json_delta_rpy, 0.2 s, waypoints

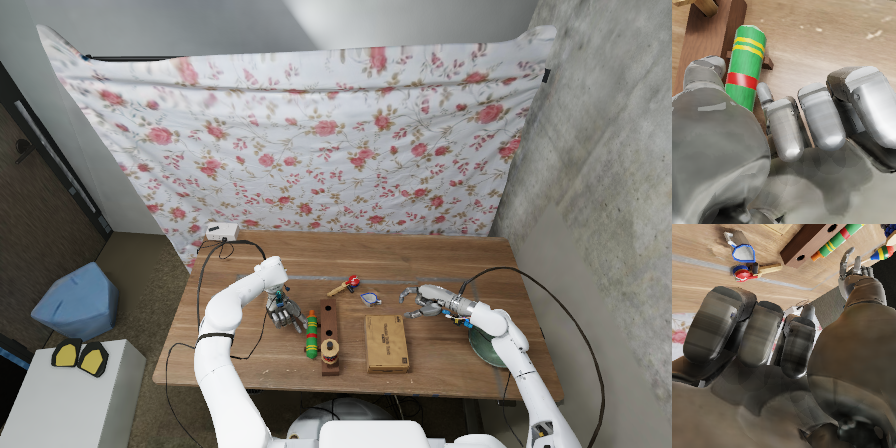R 485 -175 250, -15 70 -70, -98 -18 3, 40, tips -61 -138 235, -57 -186 236, -29 -144 135, -8 -146 131, 11 -151 124. L 481 181 100, -73 -53 -42, 9 55 -83, 39, tips -70 142 224, -71 192 225, -32 151 125, -12 153 123, 9 160 116. Camera -103 62 1332, 67 0 -75, 0 -100 0

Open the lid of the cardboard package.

{"right": {"position": {"x": 0.1, "y": -28.2, "z": -27.7}, "rotation": {"roll": -1.5, "pitch": 0.0, "yaw": -1.1}, "grip": 0.44, "index": {"index_x": 0.1, "index_y": 0.1, "index_z": 0.0}, "middle": {"middle_x": 0.0, "middle_y": -0.1, "middle_z": -0.1}}, "left": {"position": {"x": -1.0, "y": -9.1, "z": 17.1}, "rotation": {"roll": -2.8, "pitch": -5.1, "yaw": -3.4}, "grip": 0.36, "thumb": {"thumb_x": 1.1, "thumb_y": 2.2, "thumb_z": -0.4}, "index": {"index_x": 1.2, "index_y": -2.9, "index_z": -0.4}}}
